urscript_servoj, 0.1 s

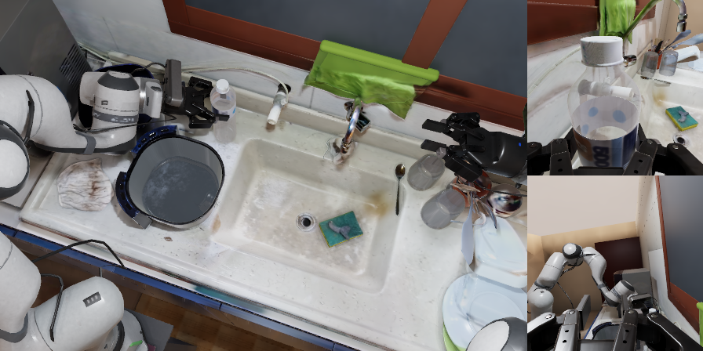R joints -43 16 22 -109 76 66 -117, 526 -226 484, -10 99 14, 98 12 -13, 40. L joints 53 34 -44 -120 -69 130 137, 628 228 176, 36 -86 -36, -92 -38 0, 65. Camera 87 -59 1193, 35 12 -93, 32 -95 0
servoj([-0.7470, 0.2766, 0.3822, -1.9036, 1.3261, 1.1486, -2.0441]) # right
rq_move(139) # right
servoj([0.9242, 0.5858, -0.7604, -2.0928, -1.1997, 2.2758, 2.3941]) # left
rq_move(69) # left

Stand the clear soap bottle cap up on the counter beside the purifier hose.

rq_move(140) # right
servoj([0.9357, 0.6614, -0.7634, -2.0475, -1.2229, 2.2499, 2.4335]) # left
rq_move(185) # left
